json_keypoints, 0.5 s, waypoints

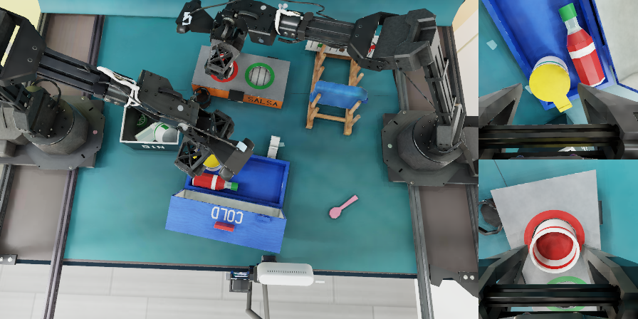R 190 57 77, 6 14 -99, 94 -34 1, 64. L -63 71 86, -7 -16 -99, -83 55 -2, 64. Camera -277 6 836, 27 0 -96, 4 -100 1
{"right": {"points": [183.3, 40.4, 195.2, 150.7, 71.5, 76.4, 229.4, 43.1, 76.8]}, "left": {"points": [-54.3, 89.3, 204.2, -98.1, 93.8, 84.9, -28.3, 47.4, 87.0]}}

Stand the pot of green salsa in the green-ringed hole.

{"right": {"points": [127.1, -38.8, 240.0, 87.7, -12.9, 121.8, 171.3, -27.4, 121.2]}, "left": {"points": [-51.7, 83.5, 169.7, -94.6, 96.1, 50.6, -23.9, 49.8, 50.2]}}
